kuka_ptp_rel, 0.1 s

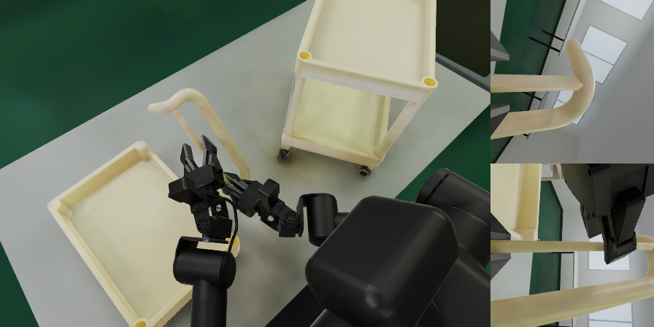R joints 5 -26 38 -121 -15 7 -35, 443 -63 215, 98 18 -3, 18 -98 1, 13. L joints -15 17 -38 -115 43 8 22, 512 -42 332, 87 -48 10, -47 -77 43, 46. Camera 112 164 980, 37 -34 -86, -68 -73 0

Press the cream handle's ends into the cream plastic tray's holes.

R: GRIP(0.0)
L: PTP_REL {A1 -0.35, A2 -0.10, A3 -0.28, A4 0.40, A5 0.06, A6 -0.16, A7 0.09}
L: GRIP(46.0)
